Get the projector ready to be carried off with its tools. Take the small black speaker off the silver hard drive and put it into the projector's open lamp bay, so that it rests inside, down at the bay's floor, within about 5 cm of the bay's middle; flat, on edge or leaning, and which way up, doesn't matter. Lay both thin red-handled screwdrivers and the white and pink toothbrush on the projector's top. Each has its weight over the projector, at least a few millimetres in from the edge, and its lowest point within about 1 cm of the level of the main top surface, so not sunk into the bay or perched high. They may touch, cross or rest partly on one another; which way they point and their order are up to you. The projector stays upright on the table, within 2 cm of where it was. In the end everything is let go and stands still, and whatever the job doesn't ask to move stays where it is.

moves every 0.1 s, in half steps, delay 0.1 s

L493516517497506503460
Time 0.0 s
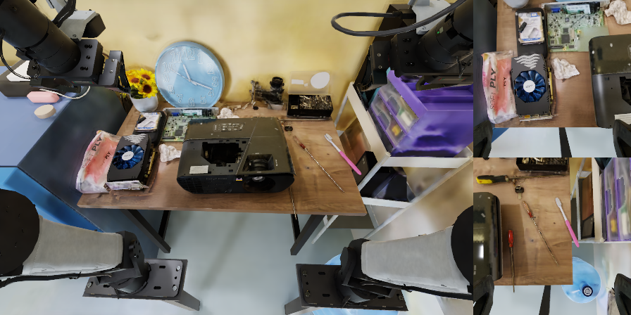C551 R566561337502587549600500497098 L428562341500589547600502497098

L487530533495510504460
L481548552492518507460
L474556558490522509471
L474554558490526509482
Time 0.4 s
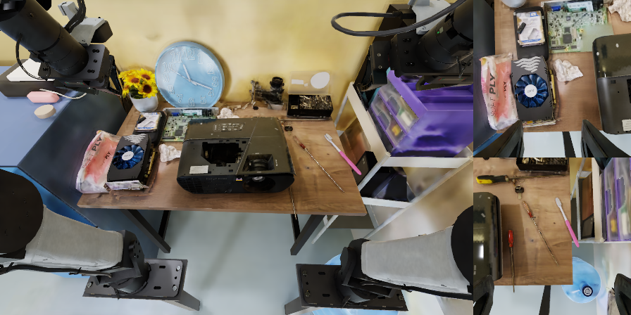C551 R566561337502587549600500497098 L426567347500590543600503493041

L476554558490528509500
L475554560490528509500
L476552564492530509500
L483530545498522507500
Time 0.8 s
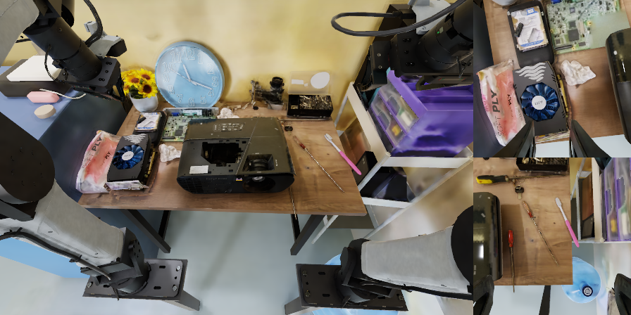C551 R566561337502587549600500497098 L423579356501594535598506481030

L479520548500522508500
L475518556503524510500
L470532570499526511500
L476524551500520506500
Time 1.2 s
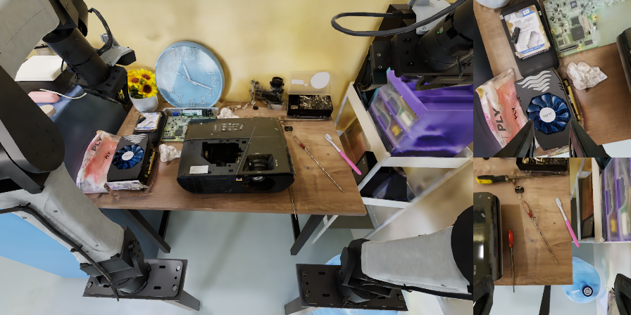C551 R566561337502587549600500497098 L420586363502595530595507471030

L474520552500520508500
L470518560503522510500
L468532573500524513500
L474526552500520508500
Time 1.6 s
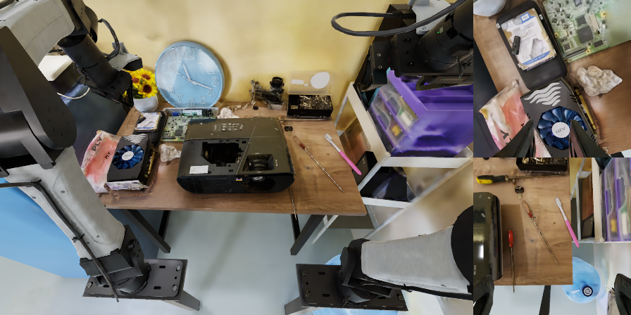C551 R566561337502587549600500497098 L417593371502597526592508461030

L472528551501520510500
L470524558501522510500
L465536570499524511500
L473530548499520509500
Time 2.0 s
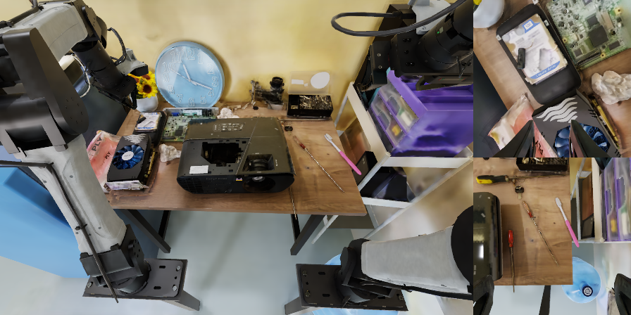C551 R566561337502587549600500497098 L415601379501597522587510452030

L473534542497520509500
L473528546499520509500
L472534551497520509500
L475538541494520508500
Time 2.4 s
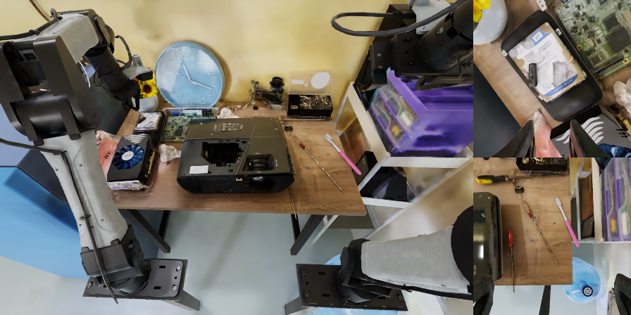C551 R566561337502587549600500497098 L412608386499598519582511445030

L481520527498514507500
L482510524502512506500
L484504524504512505500
L485510526501512504500
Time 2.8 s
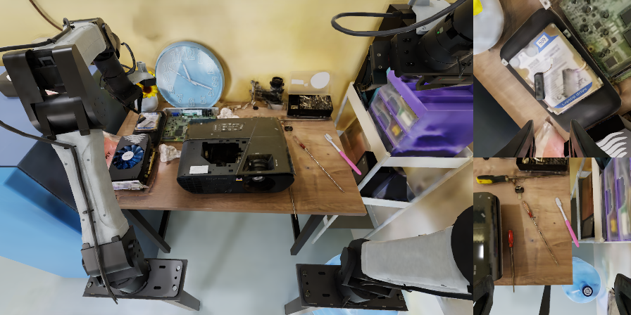C551 R566561337502587549600500497098 L410613390498599516579511439030

L486516521499510503500
L487514519499508503500
L487510519501508504500
L487506519501508504500
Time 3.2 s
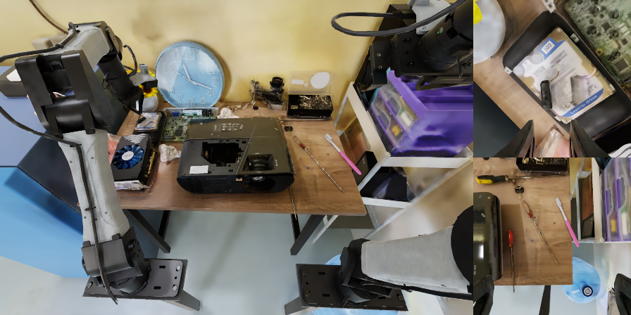C551 R566561337502587549600500497098 L409617393498599515576511436030

L487506519501508504500
L490506514501508502500
L491502511501506502500
L492498509
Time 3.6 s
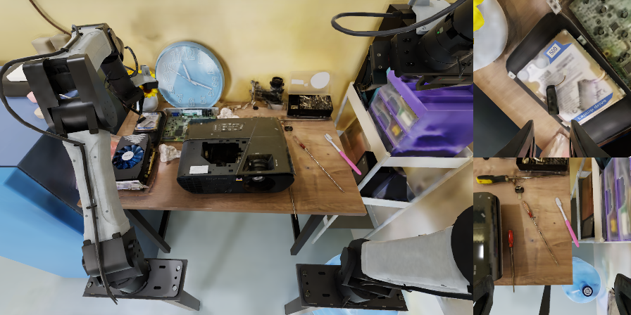C551 R566561337502587549600500497098 L408618394497599514575512434030

L492496509
L494496506
L494496506
L495498506
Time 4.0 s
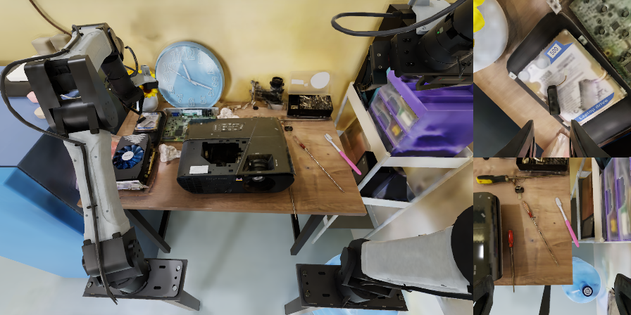C551 R566561337502587549600500497098 L408618395497599514574512434030

L495500504
L496502501
hold
hold
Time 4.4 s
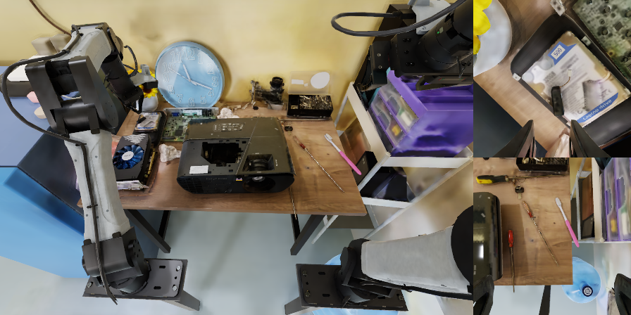C551 R566561337502587549600500497098 L407618395496599515573513433030

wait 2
L499518498494502500500
L499534496489506497500
L499552496487506498500
L497560499489506499500
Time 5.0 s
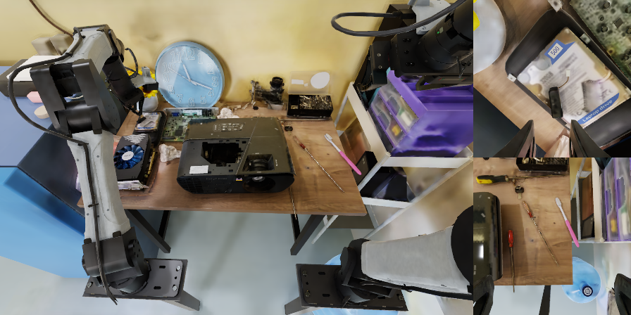C551 R566561337502587549600500497098 L407621395497599511572510432030

L498546501496504499500
L500534500
L499528496
L500522494
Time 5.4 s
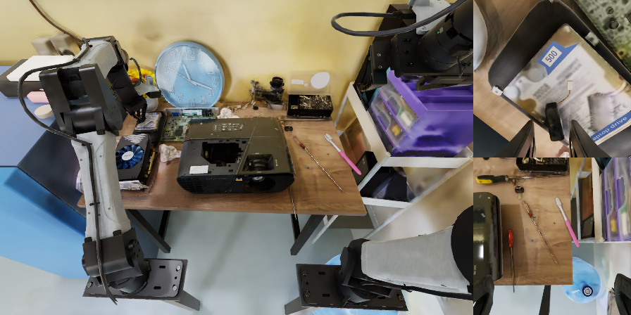C551 R566561337502587549600500497098 L407628395498600508571507430030

L501514496
L503512495
L503512495
L503512495
L503510495
L503510495
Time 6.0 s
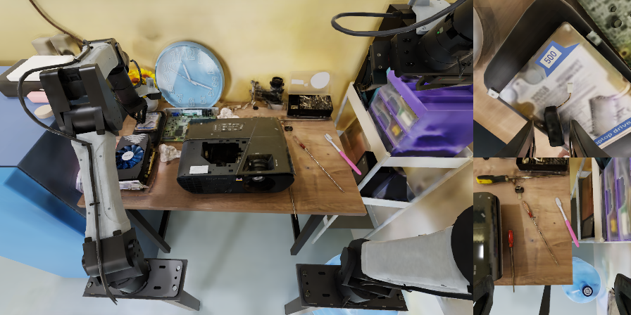C551 R566561337502587549600500497098 L407629395498600508571507430030

L503508495498500501470
L503508495498500501470
L501506496498500501490
L502506493496500499490
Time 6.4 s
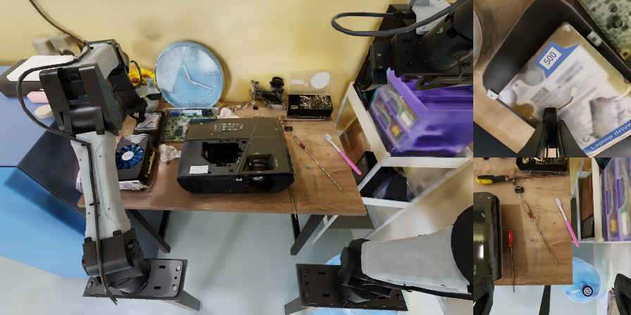C551 R566561337502587549600500497098 L407629395498600508571507430011

L503506495496500499490
L504480492500500500490
L504456492503500501490
L527420479506496500490
L546384467509492501490
L565352461515488502490
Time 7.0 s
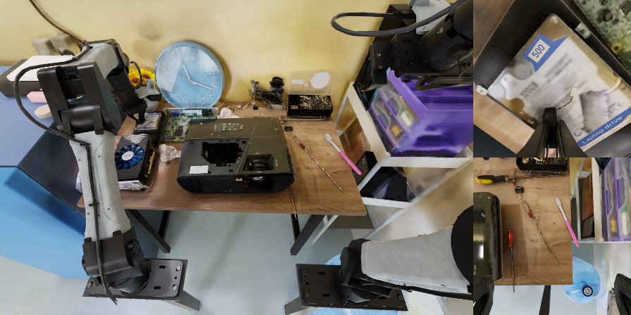C551 R566561337502587549600500497098 L408628392499600505571504430011

L555366483520490502490
L562370478521488500490
L563402468515484500490
L570416457508482498490
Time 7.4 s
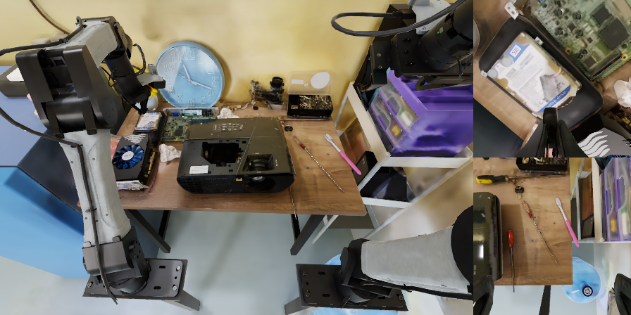C551 R566561337502587549600500497098 L417613387498600509574508433011

L575416458510480499490
L554428473510484499490
L553440469508480500490
L560450463506478498490
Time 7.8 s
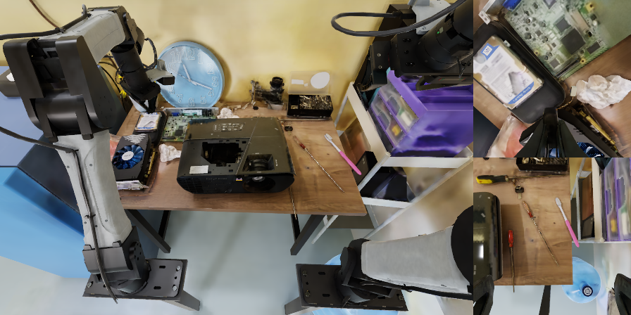C551 R566561337502587549600500497098 L428607381498600508577507437011

L569454451504476499490
L557450468508482498490
L557450468510480497490
L561454460508478498490
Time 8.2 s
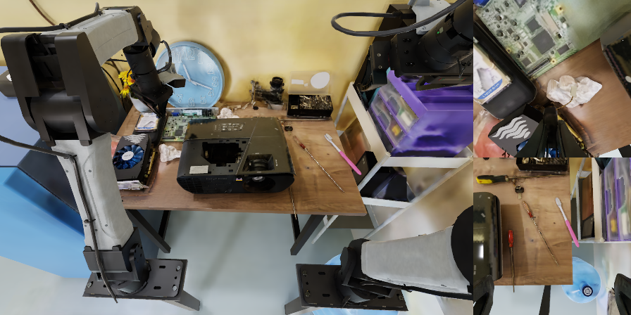C551 R566561337502587549600500497098 L437606374498600505582505443011

L569456451506474498490
L556456466508480498490
L554456466508478498490
L559460461505478496490
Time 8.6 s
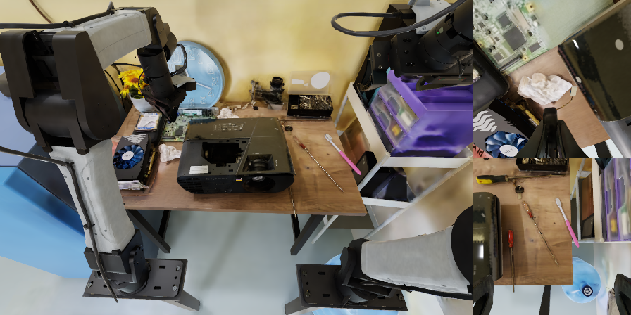C551 R566561337502587549600500497098 L447605367497600503586504449011

L569460451505476496490
L558458463507480496490
L556462464507478496490
L561468460507476496490
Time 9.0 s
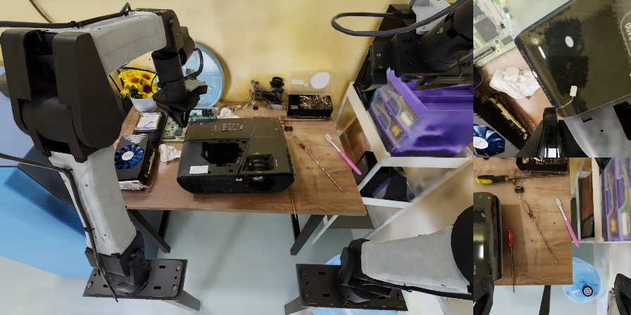C551 R566561337502587549600500497098 L456605361497600500589503455011

L571472451505476494490
L556468464506480494490
L554472466508478493490
L558478463508478493490
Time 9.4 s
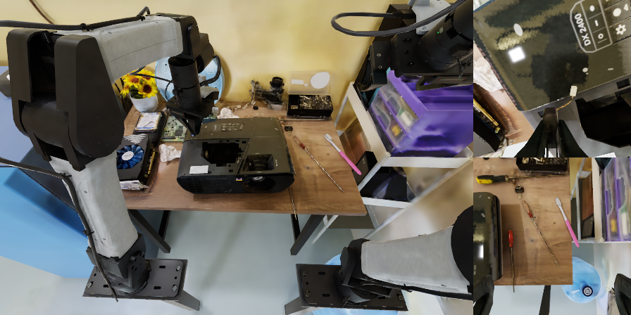C551 R566561337502587549600500497098 L465606354496600498592503462011

L563482459508478493490
L561480468510480493490
L539474484510484493490
L532472488510486493490
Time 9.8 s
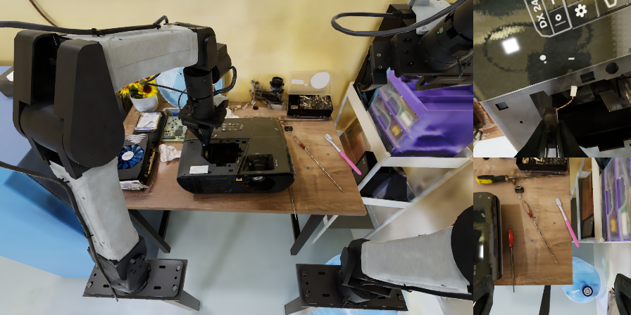C551 R566561337502587549600500497098 L473608347495600496595504468011

L532472488512488490490
L534472487512488490490
L532472488510490491490
L529470491510490491490
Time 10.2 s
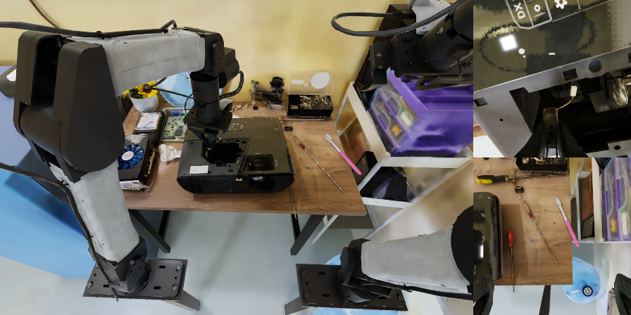C551 R566561337502587549600500497098 L477609345495600497596504472011

L527472492510492491490
L527472492510492491490
L527470492510494491490
L525470494510494491490
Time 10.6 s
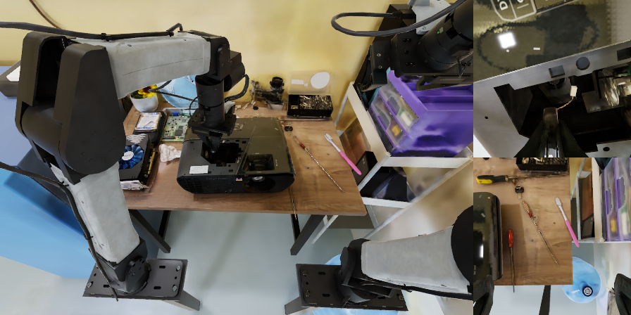C551 R566561337502587549600500497098 L479610343495600497597504475011

L520468498510494491490
L516468499510496491490
L515468502510496491490
L513468500510498491490
